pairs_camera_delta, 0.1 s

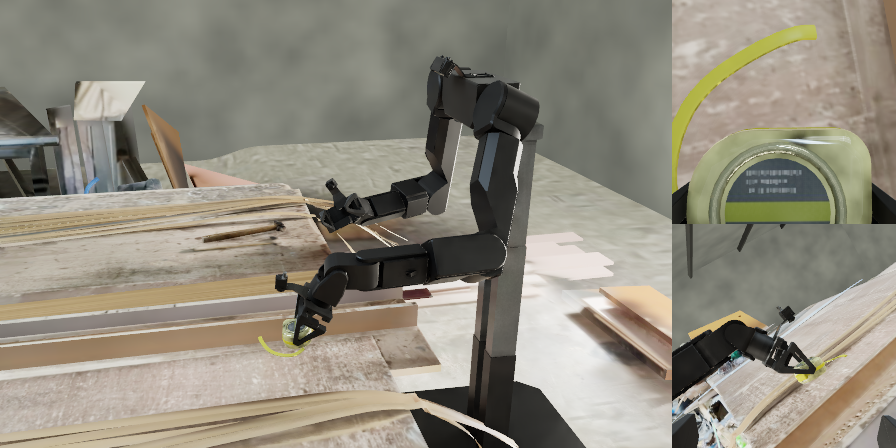R -3 -24 1838, -35 10 -93, -82 46 36, 77. L -82 232 1459, -51 79 35, -4 -43 90, 73. Base. Camera 803, 0 -94 -34

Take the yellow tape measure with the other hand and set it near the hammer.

R: position x=-34 y=-6 z=-32 rotation rx=+2.9 ry=-5.8 rz=+5.0 grip=+8 | L: position x=+1 y=-52 z=-3 rotation rx=+7.8 ry=-1.3 rz=-2.4 grip=-40 | base forward=+0 left=+0 turn_left=+0.2
